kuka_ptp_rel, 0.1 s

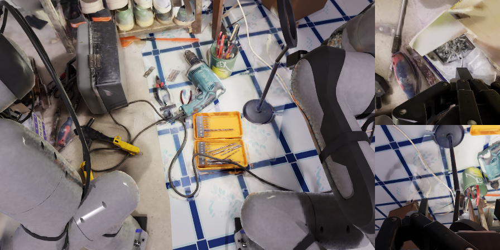R joints -3 -63 -8 -160 -3 127 -9, 352 -291 416, 51 0 -86, -1 100 0, 89. L joints 34 8 13 -134 -4 142 67, 348 608 128, 1 -1 -100, 30 95 0, 2. Camera -99 2 919, 49 1 -87, 1 -100 -1

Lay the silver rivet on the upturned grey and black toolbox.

L: PTP_REL {A1 0.12, A2 -0.11, A3 -0.09, A4 -0.10, A5 -0.04, A6 0.06, A7 0.07}
L: GRIP(0.2)
